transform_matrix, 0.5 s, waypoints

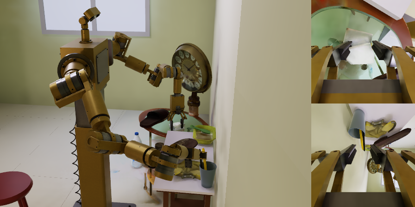R 554 -480 193, 25 83 -49, -97 23 -11, 39. L 440 211 5, 0 0 -100, -95 -32 0, 55. Camera 513 -1774 899, -10 93 -34, 99 10 0
right matrix: -0.022 -0.968 0.250 0.554 -0.505 0.227 0.833 -0.480 -0.863 -0.108 -0.493 0.193; gripper: 0.039
left matrix: 0.319 -0.948 0.002 0.440 -0.948 -0.319 -0.003 0.211 0.004 -0.001 -1.000 0.005; gripper: 0.055

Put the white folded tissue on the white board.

right matrix: -0.033 -0.968 0.249 0.554 -0.497 0.232 0.836 -0.480 -0.867 -0.097 -0.489 0.193; gripper: 0.040
left matrix: 0.507 -0.862 0.003 0.444 -0.862 -0.507 -0.006 0.171 0.006 0.000 -1.000 0.065; gripper: 0.040
